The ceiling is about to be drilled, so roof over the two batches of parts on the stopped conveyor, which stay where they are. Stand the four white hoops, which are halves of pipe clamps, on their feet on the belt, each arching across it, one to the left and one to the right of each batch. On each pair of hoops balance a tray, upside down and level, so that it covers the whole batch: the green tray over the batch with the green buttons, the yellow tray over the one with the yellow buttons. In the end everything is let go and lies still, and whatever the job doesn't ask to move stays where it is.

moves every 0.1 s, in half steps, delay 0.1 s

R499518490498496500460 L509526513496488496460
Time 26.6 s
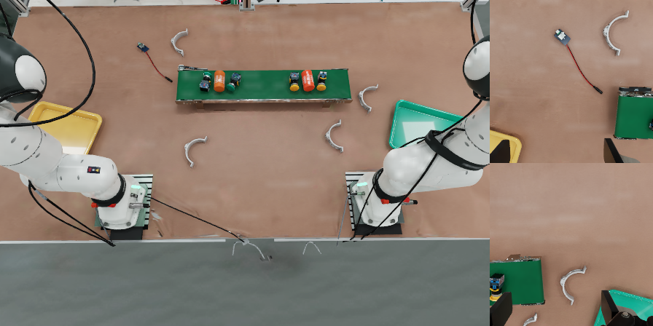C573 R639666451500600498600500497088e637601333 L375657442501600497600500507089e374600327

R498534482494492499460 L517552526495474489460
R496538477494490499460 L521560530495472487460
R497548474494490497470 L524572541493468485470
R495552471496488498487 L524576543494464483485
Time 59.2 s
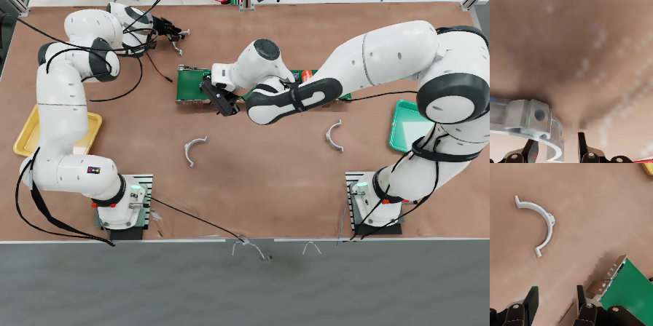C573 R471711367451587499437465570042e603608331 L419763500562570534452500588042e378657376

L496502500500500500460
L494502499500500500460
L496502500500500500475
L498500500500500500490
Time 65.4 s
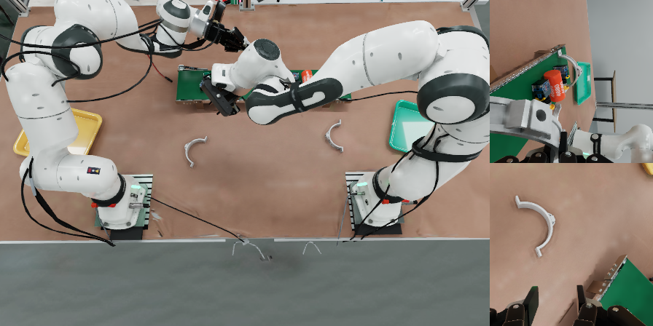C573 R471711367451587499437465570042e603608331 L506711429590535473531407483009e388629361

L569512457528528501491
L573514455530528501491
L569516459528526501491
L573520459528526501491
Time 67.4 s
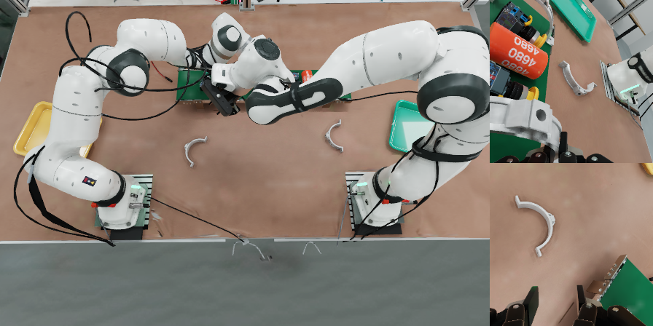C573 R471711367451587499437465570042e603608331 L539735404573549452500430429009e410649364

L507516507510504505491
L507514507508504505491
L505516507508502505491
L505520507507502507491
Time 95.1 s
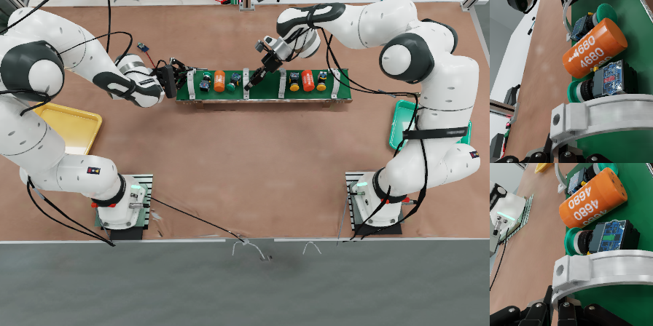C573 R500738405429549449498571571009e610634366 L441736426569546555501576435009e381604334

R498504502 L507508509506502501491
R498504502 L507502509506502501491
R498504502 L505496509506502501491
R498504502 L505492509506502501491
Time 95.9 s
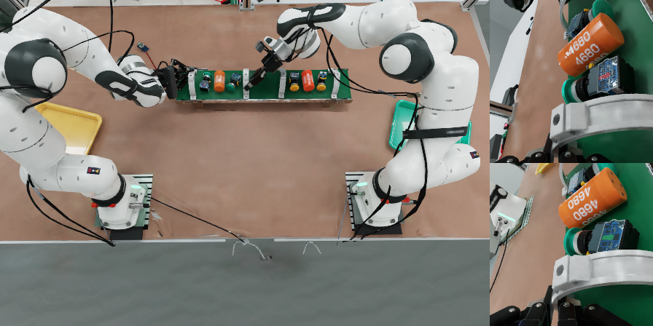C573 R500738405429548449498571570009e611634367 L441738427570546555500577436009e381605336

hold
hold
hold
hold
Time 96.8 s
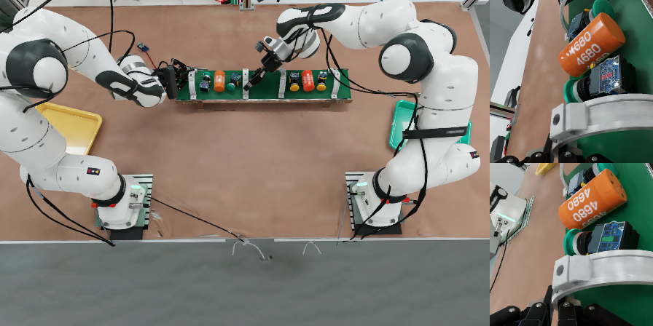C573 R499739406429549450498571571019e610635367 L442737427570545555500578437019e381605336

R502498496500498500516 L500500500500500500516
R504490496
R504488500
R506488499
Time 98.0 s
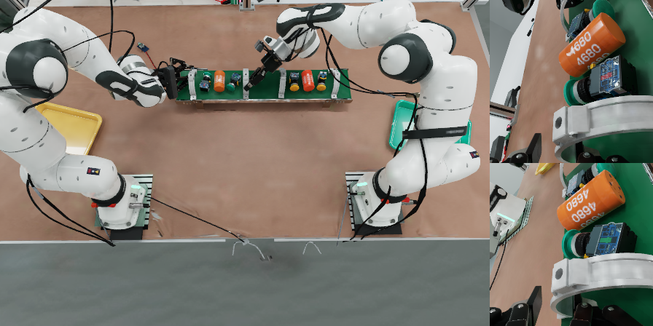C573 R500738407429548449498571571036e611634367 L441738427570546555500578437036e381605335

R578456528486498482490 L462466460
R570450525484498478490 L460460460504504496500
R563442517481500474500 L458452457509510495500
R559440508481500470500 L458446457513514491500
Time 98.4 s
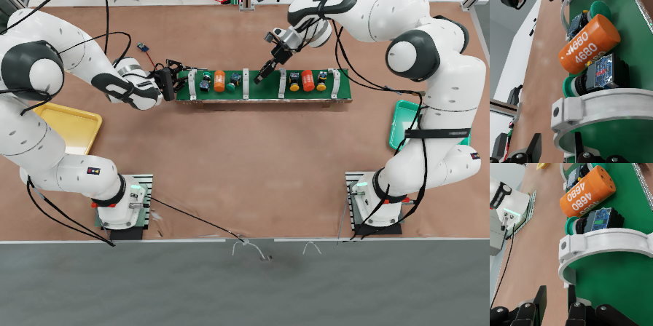C573 R513731411433550445502575566026e615631366 L437735424571543556500579439036e380603333

R562440500479500468500 L456446455515514490500
R544460499485500474500 L466458462511512491500
R549462495485502472500 L465460466511512491500
R555464490483502470500 L467458470513514491500
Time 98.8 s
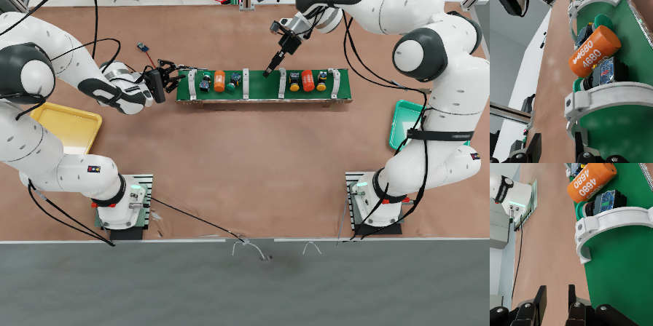C573 R521722411441553440511580559026e617627363 L432730421575535556502583444036e377601329

R562462486483502468500 L462456474513516489500
R574464486484502464500 L458454478515518490500
R582468484484504462500 L458456480517518488500
R574476484486504464500 L464460480515516490500
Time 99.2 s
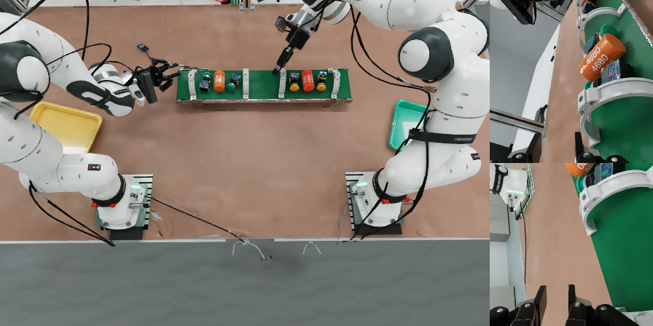C573 R532716408450557435524582552026e618623361 L427724421581525553504587452036e374601328

R578482480486504462500 L466466478515516490500
R583488476484504458500 L470470479515518488500
R569494477488504463500 L476478481513518489500
R573496477488506461500 L471482485513518487500
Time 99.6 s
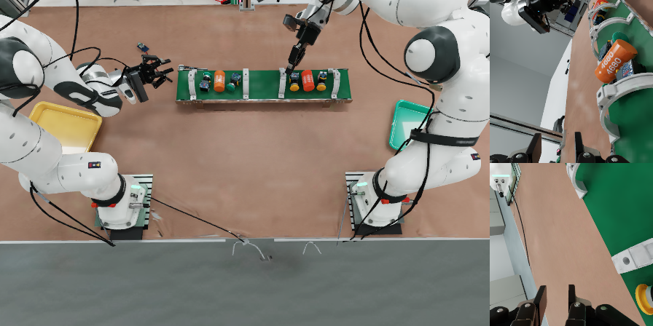C573 R544713406460560430539580546026e620620358 L422717420585515550507591460036e371601329

R577498474488506457500 L471484489515520488500
R565500477492504463500 L477490494511518489500
R569500475494504461500 L474490497513520489500
R575500474495506455500 L474488497515522488500
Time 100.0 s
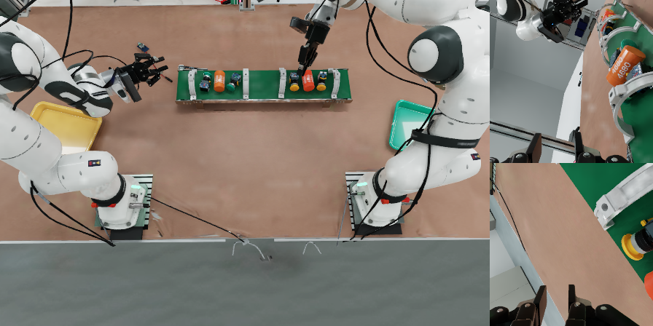C573 R555712403470562428554573541026e621618357 L418713420589505545511594468036e367603333

R557502478496506463500 L480492496511518489500
R563500476498506460500 L474492497511520487500
R571502473499506454500 L473488493516522486500
R553504477500504464500 L477492492511520489500
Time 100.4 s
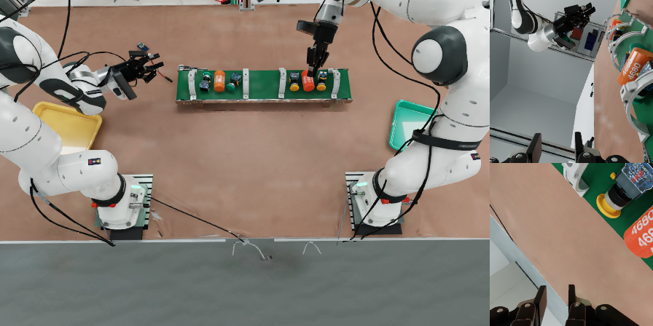C573 R566711401482565426569562538026e622616354 L415709421592495539515596476036e364606338

R557502476500506460500 L470492495513520489500
R567504475503506454500 L469488493515522488500
R582504470503506448500 L464478494518524484500
R586504469506508446500 L458476496520526484500
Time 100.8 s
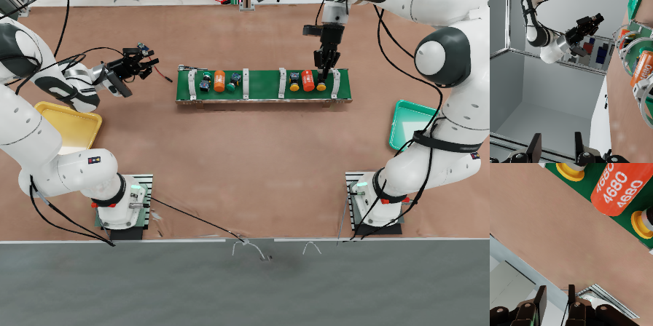C573 R577711398494567426581546536026e622614351 L411705422594485532520597484036e359611343

R588504469510508445500 L452474497520528484500
R588504469512508445500 L448474499522528484500
R590506467516508445500 L446470498522528482500
R590506467518510446500 L444470498522528482500
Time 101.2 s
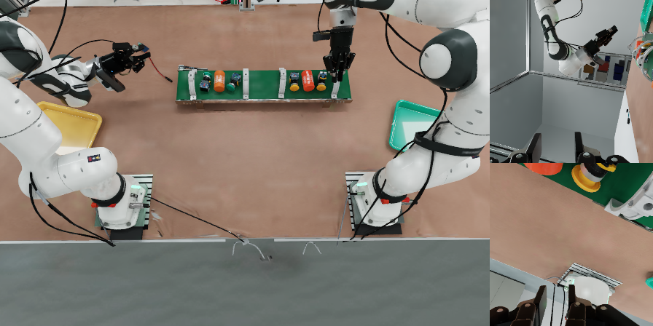C573 R592711395511569429592521534026e622610347 L403698424594473520528596495036e354616349

R590510467522510446500 L444472498520528484500
R590514469525510448500 L446472498522528484500
R559516478522506464500 L462486494513524489500
R559520478522506466500 L479500490507518495500
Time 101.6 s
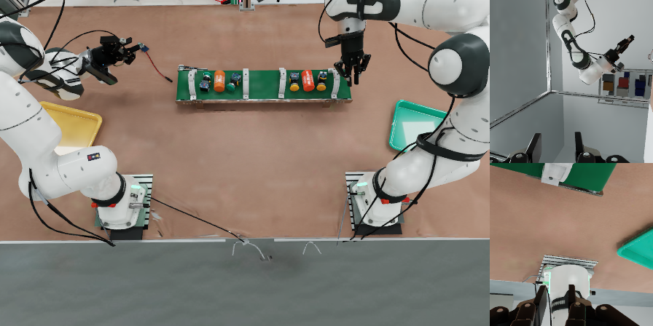C573 R606711391525570433595494530026e623606341 L395691425592463508537593503036e350622353

R567522479526506464500 L493510487502514500500
R554522483523504470500 L500510482500512502500
R560524480525504470500 L502508480498510502500
R568526481528504467500 L502508480498510502500
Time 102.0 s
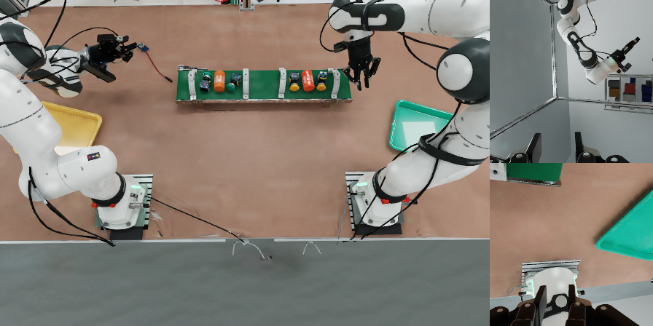C573 R615713388535570438594476526026e625604336 L395692425592462504538592504036e348625355

R558524484525504472500 L499506486498508502500
R562530480527504473500 L497504492
R566534481531504471500 L496502498
R560534484529502475500
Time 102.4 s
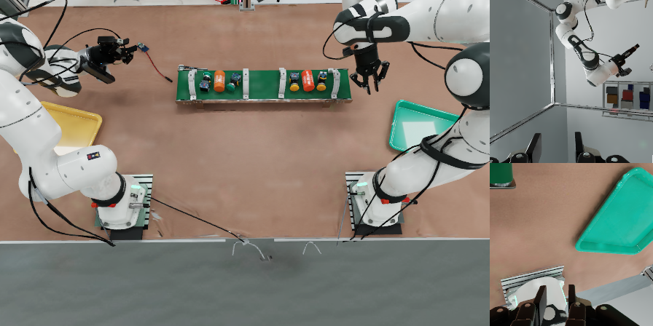C573 R626716386544570444589459519026e626602332 L395692423593463502537593502036e348625355

R560542480531502475500
R562550480533502473500
R558550484531502475500
R556562482531502477500
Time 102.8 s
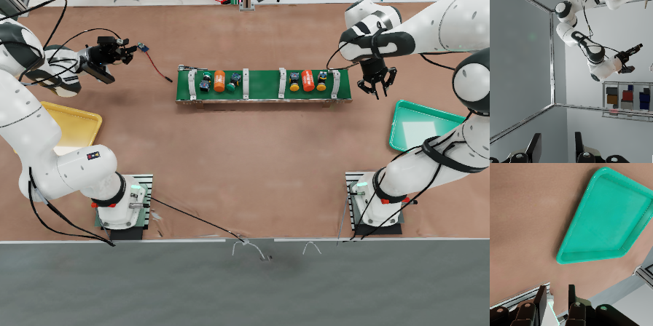C573 R636722384553569452582444511026e628600328 L395693423593462501537593502036e347625355

R554570485532502479500
R552574487534502479500
R550580487534504479500
R543580488534504481500
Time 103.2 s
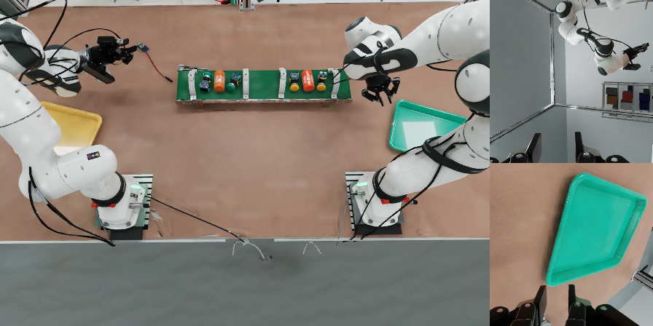C573 R645731381561568460575434501026e628600328 L394693423593463501537593501036e347625355

R537576492530502485500
R529568495525502489500
R520562498523502490500
R516556502521502492500
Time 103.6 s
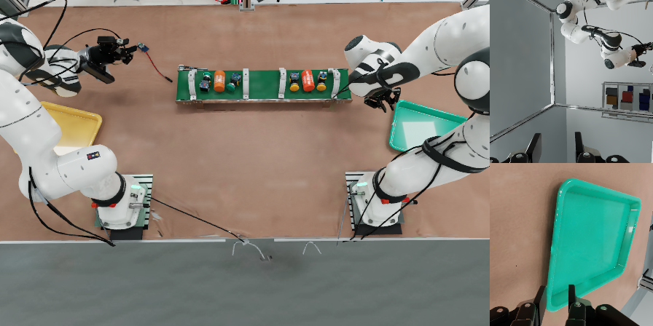C573 R651740379566568468569428491026e629600329 L394693424593463501537593501036e347625355

R512550501519500494500
R510546501517500494500
R508540501515500495500
R506538503514500497500
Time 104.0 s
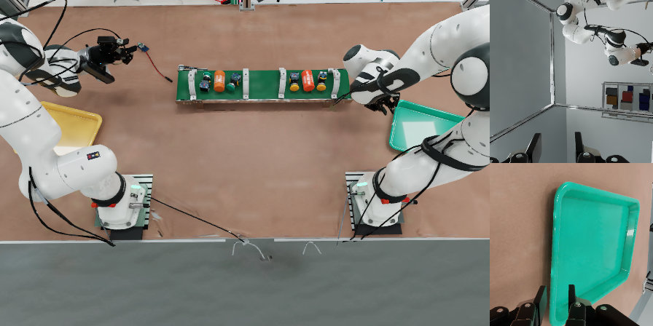C573 R654744379569567472566426485026e628601331 L394693424593463501537593501036e347625355

R504536502512500497500
R504536502512500497500
R502534502512500497500
R500530502510500499500
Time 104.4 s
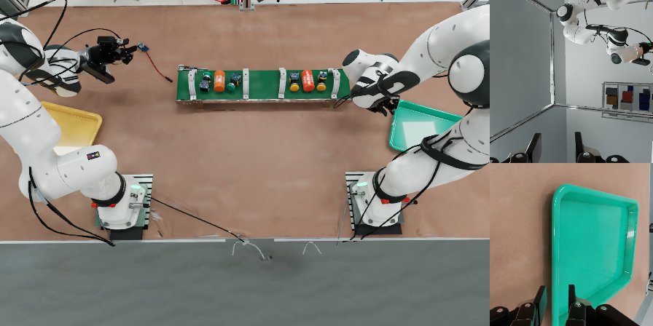C573 R655746379571566475564425481026e628602333 L394693424593463501537593501036e347625355

R498526502508498501500
R496522502506498503500
R496520502
R494520501
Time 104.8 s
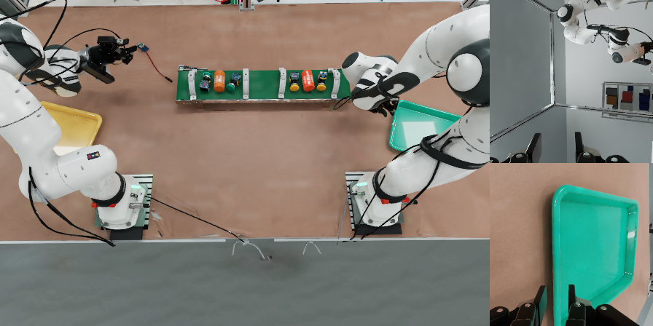C573 R655747379571566475563425481026e628602334 L394693424593463501537593501036e347625355

R494518501
R496516500
R498512500
R500506500
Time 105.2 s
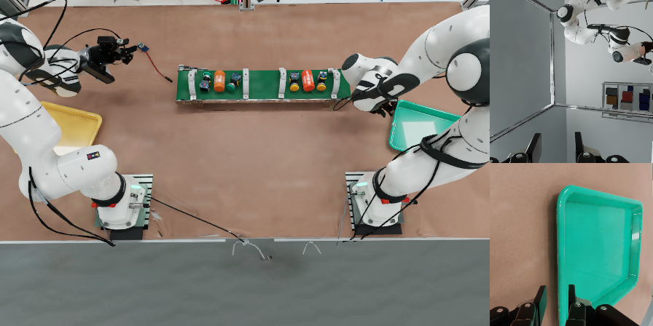C573 R655749379570567477564426480026e628602334 L394693424593463501537593501036e347625355

hold
hold
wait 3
R521516496
R537532490
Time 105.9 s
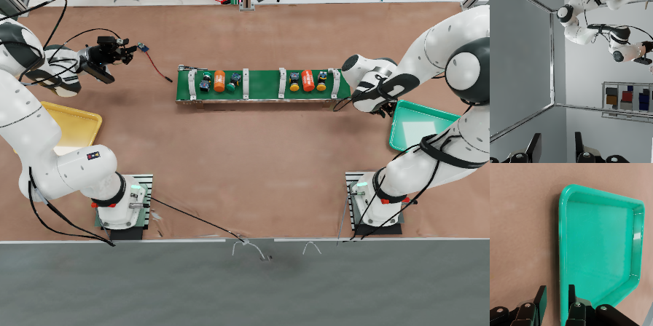C573 R655750379571567478564426480026e628603335 L394693424593463501537593501036e347625355

R537534488
R540540482
R536538484
R532534485
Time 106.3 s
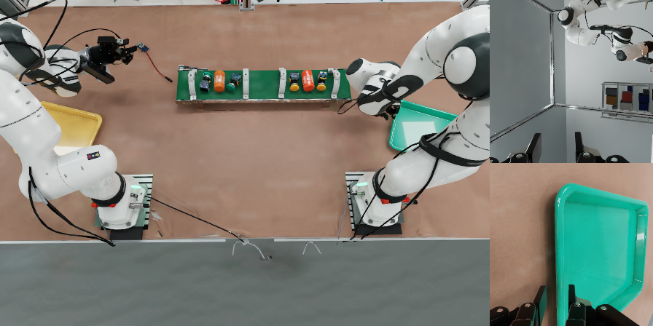C573 R662755378570568478564426479026e629604338 L395693423593463501537593501036e347625355

R528530487
R517520490
R515516491
R513514493
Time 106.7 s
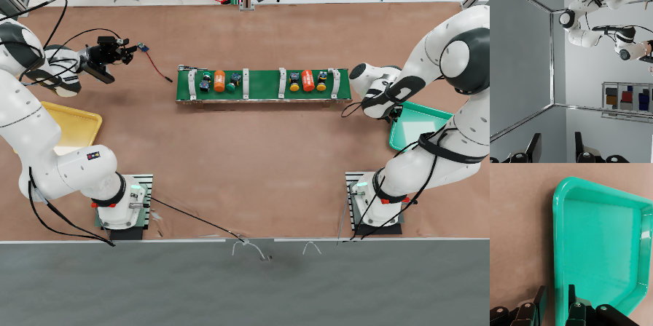C573 R665759376570567477564426480026e629606341 L395693423593463501537593501036e347625355

R513514493
R515514491
R515516491
R515514491
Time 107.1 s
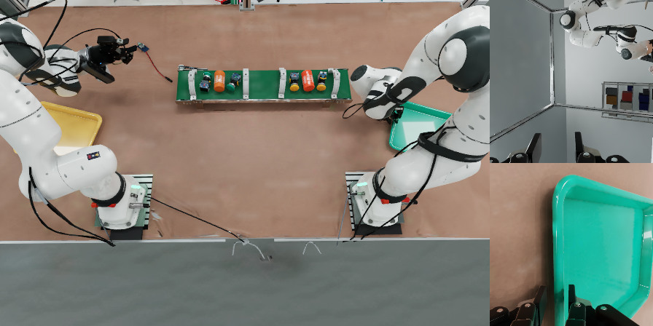C573 R667761376570567478564426480026e630607343 L394692424593463501537593501036e347625355

R511510493
R507506495
R502504496
hold
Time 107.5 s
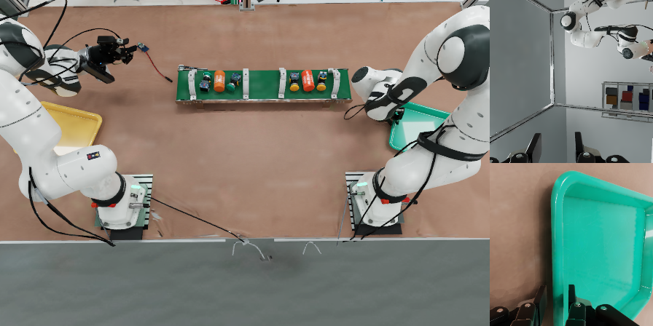C573 R668762375570567477564426480026e630607344 L394692424593463501537593501036e347625355

hold
hold
hold
hold
R500500498500500500474
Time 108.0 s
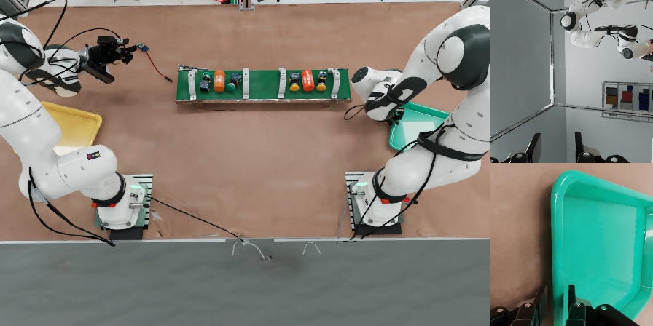C573 R668762375570567477564426479026e630607344 L394692424593463501537593501036e347625355

R500500498500500500474
R500500498500500500474
R496496500500500502489
R496496500500500502489
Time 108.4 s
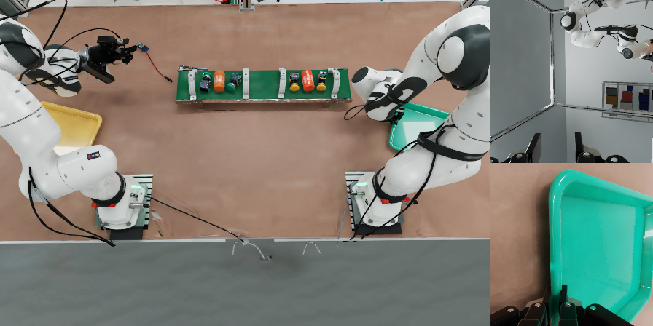C573 R669762375571567477564426479011e631606342 L395692424593463502537593501036e347625355

R496496500500500502489
R496496500
R496496500
R496496500
R496496500
R496496500
R496496500
R496496500
R496496500
R496496500
R496496500
R496496500
R496496500
R496462500
R496428500
R496384500503500512490
R496346496502500522490
R491320489502500536490
R492354483503500530490
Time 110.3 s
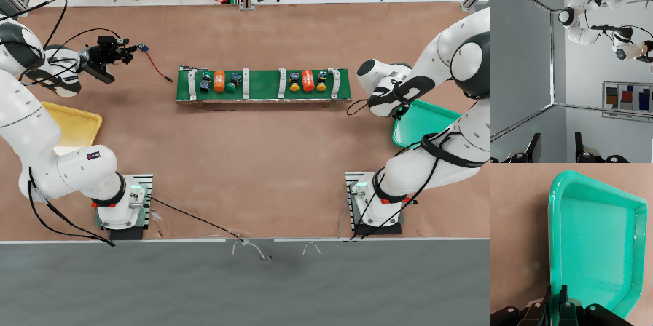C573 R668749378566572479569431479010e634601329 L395692424593463502537593501036e347625355

R486354476504498537490
R475356473504498543490
R464346478501498548490
R459334488505496553490
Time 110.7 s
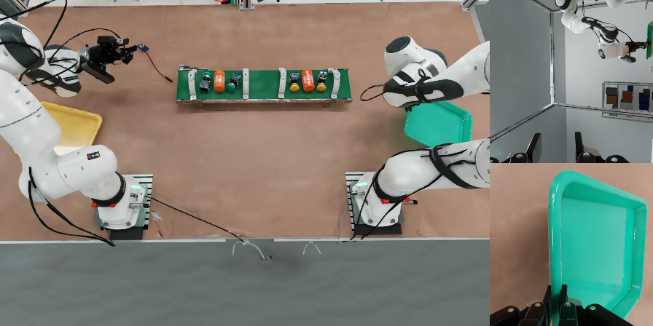C573 R667729378552584481580445476010e640596300 L395692424593463502537593501036e347625355

R452328493506496555490
R448326499506494555490
R441326502506494555490
R437328506506492557490
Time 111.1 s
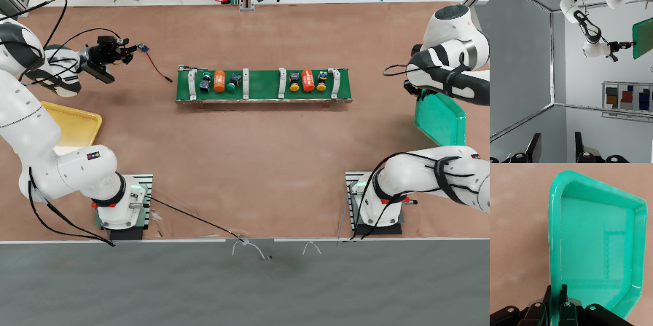C573 R663706377530594485591467474010e646600277 L395692424593463502537593501036e347625355

R435330507506490557490
R431330509506490559490
R427330510506488559490
R437372508503488545490
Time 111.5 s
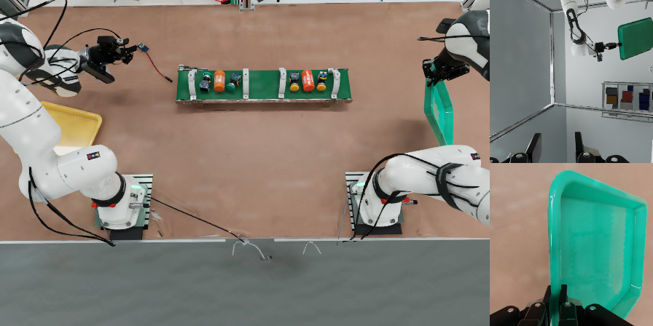C573 R657684379505599489596492472010e649604268 L395692424593463502537593501036e347625355

R429374511504488543490
R414372513503488547490
R392360517504486555490
R412386515506486543490
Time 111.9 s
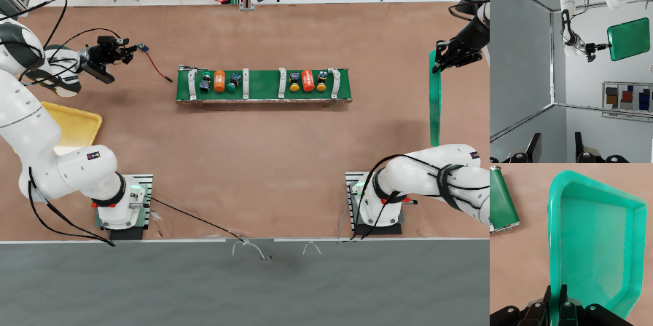C573 R649670381486599492596511473010e652605267 L395692424593463502537593501036e347625355

R408384519506486543490
R389388523505486547490
R366382528506484555490
R366394530507484551490
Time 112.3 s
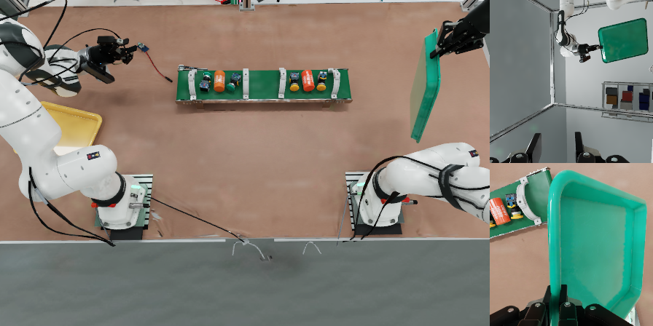C573 R637657384467594496592531474010e654604269 L395692424593463502537593501036e347625355

R375408527505486545490
R383420526506486543490
R409434521505488533490
R409438523507490533490
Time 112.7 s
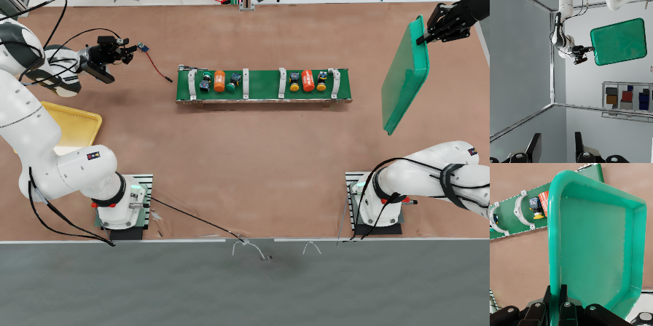C573 R622649387452587496586547477010e656604272 L395692424593463502537593501036e347625355

R401438526508490535490
R386436528510490541490
R405444522509490533490
R401450520508490535490
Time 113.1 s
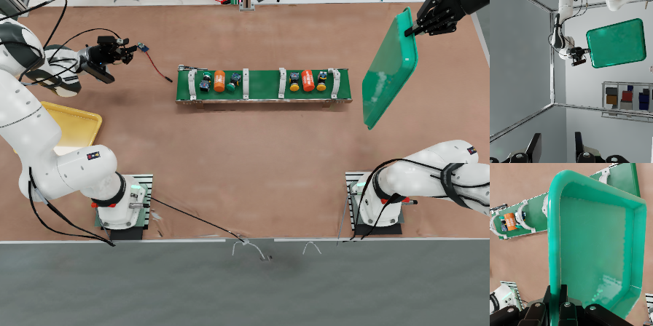C573 R612646391441581498579557478010e656603274 L395692424593463502537593501036e347625355

R395454519510492537490
R383454522510490541490
R404458514511490533490
R402460516510490535490
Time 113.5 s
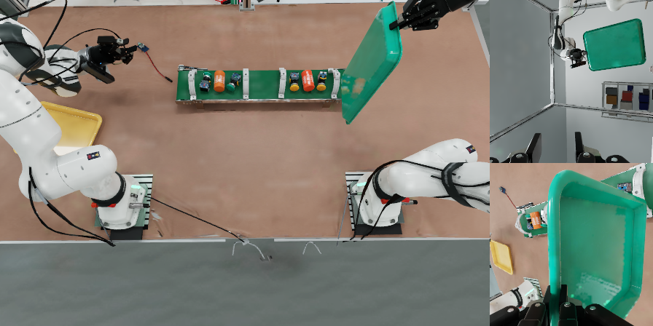C573 R600644394432573499571567479010e657602277 L395692424593463502537593501036e347625355

R395458519512490537490
R385456522514490542490
R406460516513490533490
R404462516513492533490
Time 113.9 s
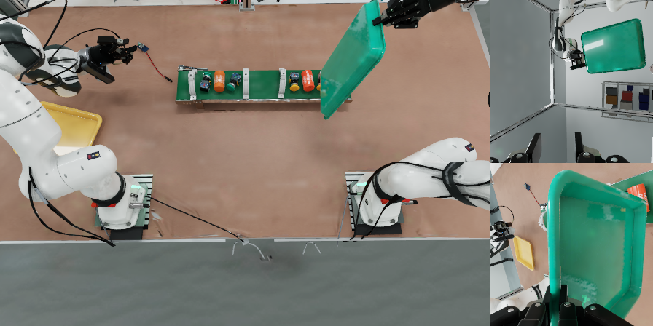C573 R588644398423563500562576481010e658601279 L395692424593463502537593501036e347625355

R398460518512492537490
R385456520514492542490
R406460514512492535490
R406462518513492533490
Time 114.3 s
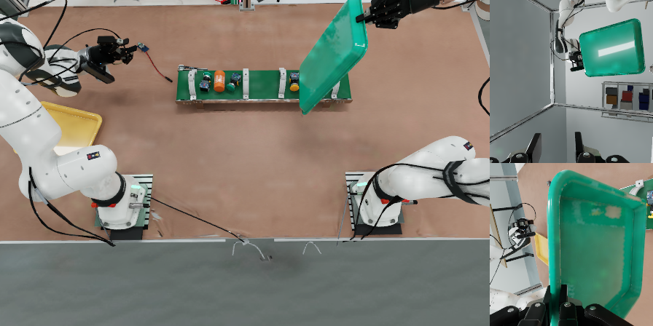C573 R577644400415553500552584483010e657600283 L395692424593463502537593501036e347625355

R401458520512494537490
R391456525514494542490
R410458519513494533490
R407462521513494533490
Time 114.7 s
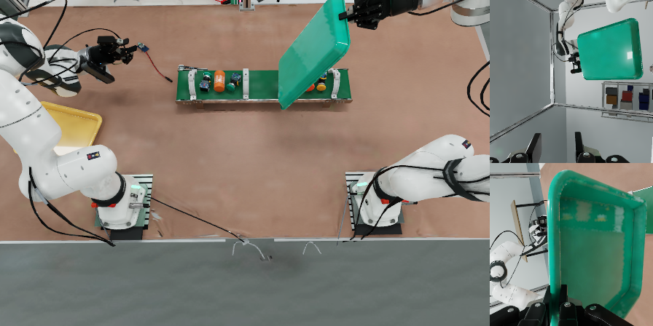C573 R565645403409542500541590486010e656599289 L395692424593463502537593501036e347625355

R405458524512496537490
R395456527514496544490
R415458521512496535490
R413464525513496533490
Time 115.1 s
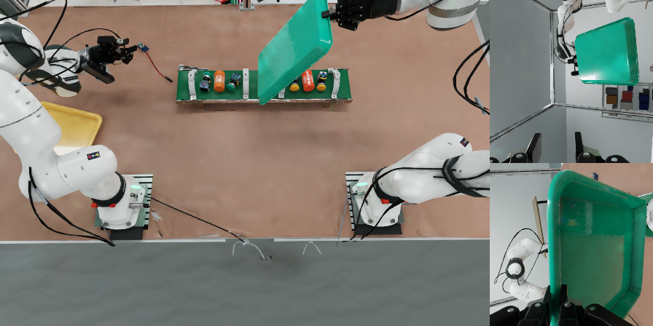C573 R553646406404530500529595488010e653597295 L395692424593463502537593501036e347625355

R409460529512498537490
R396456533514498542490
R415456529514498536490
R410462533514498536490
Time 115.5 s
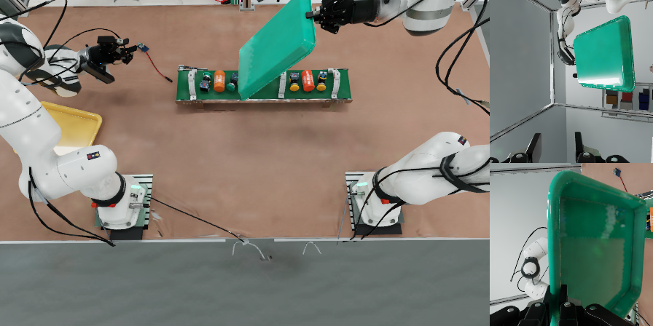C573 R542648408402518500518598489010e648596303 L395692424593463502537593501036e347625355

R406460534514498538490
R398460538516498544490
R416460534514496536490
R416470536514498538490
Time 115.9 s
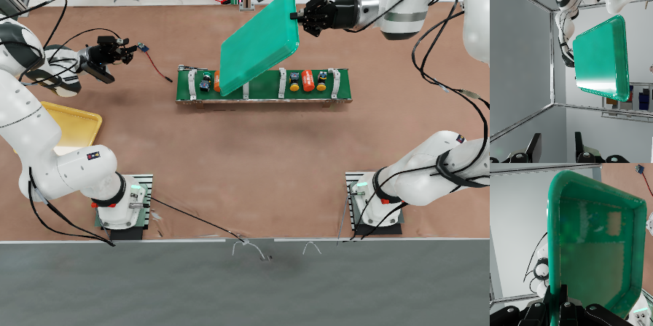C573 R531651410400506500505599491010e640596311 L395692424593463502537593501036e347625355

R418472538514498540490
R418472536516500542490
R424474532516500538490
R432472531515500534490
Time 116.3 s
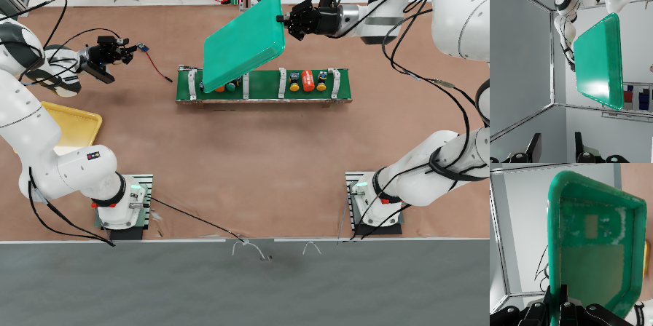C573 R522656413400493499493599492010e630598320 L395692424593463502537593501036e347625355

R443464530515502534490
R451456527515502532490
R457452526515502530490
R462450522515502528490
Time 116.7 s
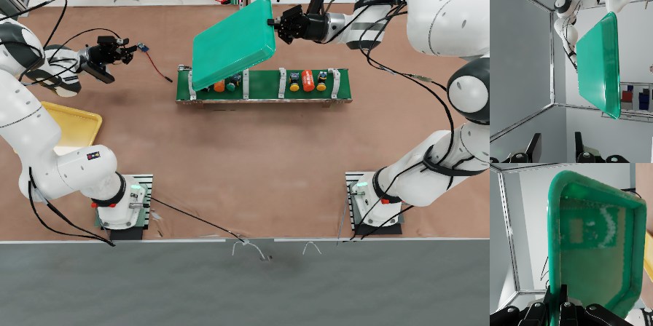C573 R517660415401486498486599493010e622600326 L395692424593463502537593501036e347625355

R464448520515504528490
R464448518513504528490
R464450518513504528490
R464450516513504526490
